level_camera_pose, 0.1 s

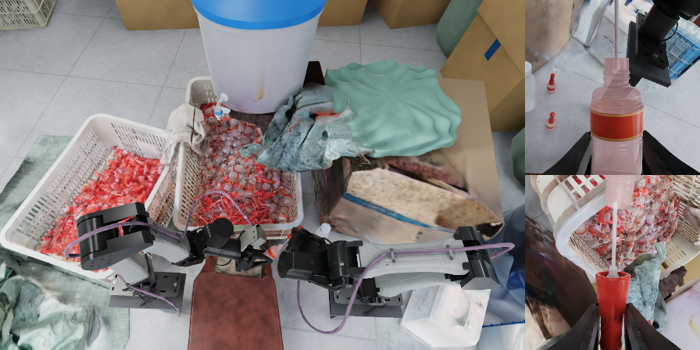R 114 794 283, -22 64 74, -83 -52 21, 16. L 34 882 242, 92 39 -8, 9 -39 -92, 30. Camera 1324, 2 86 50, 100 -2 0
R528699321478564574417448521016 L508721311592539492509461408030

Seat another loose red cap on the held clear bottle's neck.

R528699320478563574417448520011 L508720311592539492509461408000
